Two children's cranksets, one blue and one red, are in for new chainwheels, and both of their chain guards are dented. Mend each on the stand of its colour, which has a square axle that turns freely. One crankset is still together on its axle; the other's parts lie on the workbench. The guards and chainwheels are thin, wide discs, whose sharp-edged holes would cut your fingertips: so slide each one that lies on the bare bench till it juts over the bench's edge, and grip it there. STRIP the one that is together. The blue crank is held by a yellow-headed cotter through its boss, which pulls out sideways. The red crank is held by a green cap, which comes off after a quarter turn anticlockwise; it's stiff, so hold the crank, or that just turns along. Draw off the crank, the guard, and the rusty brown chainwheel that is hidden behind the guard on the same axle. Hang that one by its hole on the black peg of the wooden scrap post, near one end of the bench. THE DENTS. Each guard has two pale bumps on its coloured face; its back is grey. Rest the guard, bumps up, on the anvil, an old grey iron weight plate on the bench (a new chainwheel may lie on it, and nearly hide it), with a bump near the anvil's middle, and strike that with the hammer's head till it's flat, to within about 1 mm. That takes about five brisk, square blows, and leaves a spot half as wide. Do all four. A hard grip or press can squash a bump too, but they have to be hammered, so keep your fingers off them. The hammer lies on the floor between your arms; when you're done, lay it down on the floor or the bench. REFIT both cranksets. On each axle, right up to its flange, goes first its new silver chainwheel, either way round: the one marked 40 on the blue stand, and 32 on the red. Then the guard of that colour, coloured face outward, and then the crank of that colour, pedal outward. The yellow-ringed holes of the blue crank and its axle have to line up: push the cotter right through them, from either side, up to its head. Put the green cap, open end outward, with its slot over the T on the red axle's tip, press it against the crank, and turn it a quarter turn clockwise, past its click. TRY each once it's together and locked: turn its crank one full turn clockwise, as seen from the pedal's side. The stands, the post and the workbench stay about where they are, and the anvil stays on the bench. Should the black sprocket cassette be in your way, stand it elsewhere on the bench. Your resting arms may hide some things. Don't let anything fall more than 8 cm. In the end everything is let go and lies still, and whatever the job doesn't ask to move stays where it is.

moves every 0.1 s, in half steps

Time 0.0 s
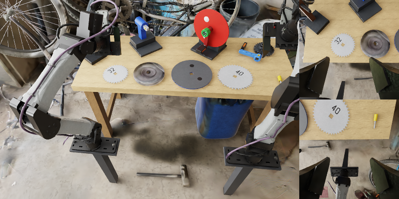C552 R609650409505587548599501488087 L451647429512551585599500486087

R497514522497502500473
R495530545496506502473
R491554582492510504484
R493574607489516505500
R494586626487520505500
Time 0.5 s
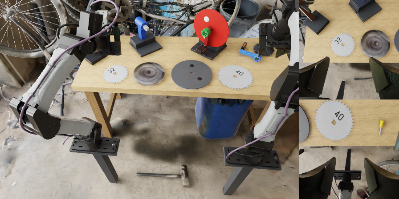C552 R606659421503590543599503487061 L451647429512551585599500486087

R494590633488524504500
R493584637492526501500
R489574640497526500500
R487572633498526499500
R485576624497526498500
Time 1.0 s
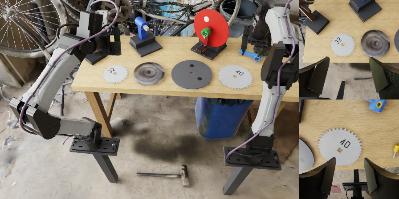C552 R604679447504594533597504476061 L451647429512551585599500486087

R482572598495522497500
R482566573493520495500
R486548541495516494500
R491534523497512493500
R499528509499508494500
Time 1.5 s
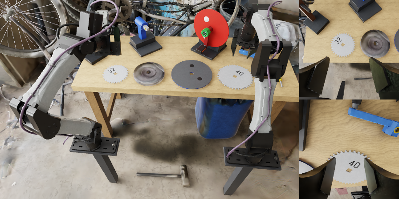C552 R600692459507595529595503468061 L451647429512551585599500486087

R503532507501506496500
R503530500498506496500
R503512500498506496500
R503494502503504495500
R502492501502504497500
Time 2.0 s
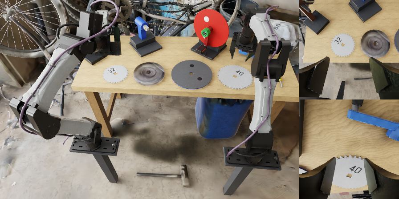C552 R600696460507596528594502467061 L451647429512551585599500486087

R503494500
R502494497
R501494496
R501494496
R498494496
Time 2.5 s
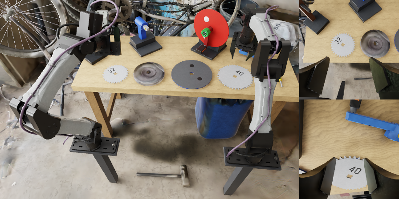C552 R601696460509595528594501466061 L451647429512551585599500486087

R498494496
R498494496
R498494496
R501494496
R501496496
R501496496
R501496496
R500496497
R500496497
R500496497
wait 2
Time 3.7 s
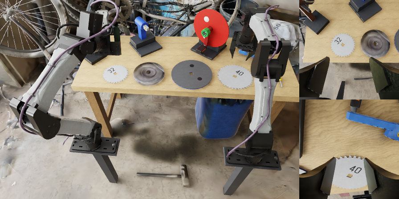C552 R600696460509595529594501465061 L451647429512551585599500486087

hold
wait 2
R500514500
R500526500
R500532500
R499528512
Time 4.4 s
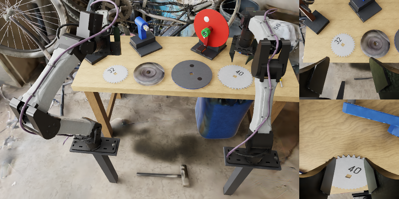C552 R600700457509597524594500465061 L451647429512551585599500486087

R500522517508498499500
R499518519511498498500
R501508520511498498500
R499500522511498498500
R501498520508500499500
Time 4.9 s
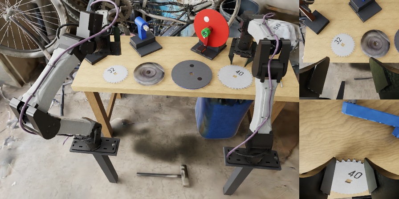C552 R600703457509596526594500466061 L451647429512551585599500486087

R500500517506500499500
R500500514
R500500514
R500500514
R501500513
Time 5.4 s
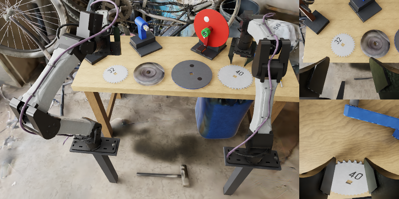C552 R600703458509596527594501466061 L451647429512551585599500486087

R501500508
R503500507
R501500506
R502500504
R500502503
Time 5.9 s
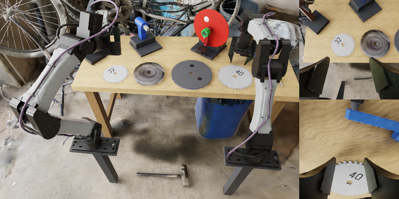C552 R600702459509595529594501466061 L451647429512551585599500486087

R500506500
R500508500
R501508498
R501508498
R501508498
R501508498
R501508498
R501508498
R501508498
R501506498
R501504498
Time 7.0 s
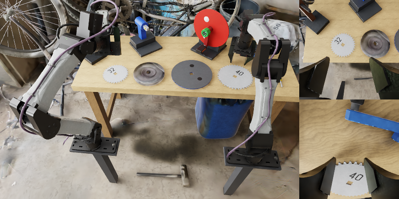C552 R600703459509595528594501466061 L451647429512551585599500486087

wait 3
R497504493
R495506487
R492510480
R490508473
R485506462
